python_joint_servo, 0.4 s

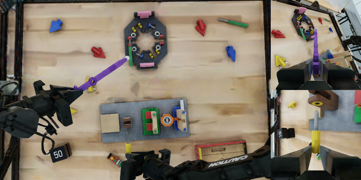R joints 28 122 80 -11 32 -72, -158 37 73, 22 70 -68, 7 -71 -70, 15. L joints -10 50 32 -21 -28 107, 35 175 189, 35 -76 -55, -38 -65 66, 10. Camera 3 -4 870, 5 3 -100, 0 -100 -3
right.servo_j([0.485, 2.127, 1.404, -0.200, 0.551, -1.255])
right.gripper.move(0.015)
left.servo_j([-0.171, 0.878, 0.564, -0.368, -0.494, 1.874])
left.gripper.move(0.010)

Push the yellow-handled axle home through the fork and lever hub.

right.servo_j([0.485, 2.128, 1.405, -0.202, 0.551, -1.254])
right.gripper.move(0.000)
left.servo_j([-0.194, 0.908, 0.583, -0.379, -0.478, 1.968])
left.gripper.move(0.000)
